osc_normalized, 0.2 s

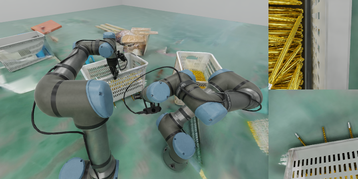R 282 -130 326, 65 -4 -76, 1 100 -5, 72. L 554 25 291, -6 -1 -100, -95 -30 6, 10. Camera -183 33 840, 71 -16 -68, -21 -98 0

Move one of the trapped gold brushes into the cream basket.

[0.000, 0.000, 0.000, 0.000, 0.000, 0.000, -0.66, 0.008, 0.003, 0.008, -0.009, 0.012, 0.000, 0.99]
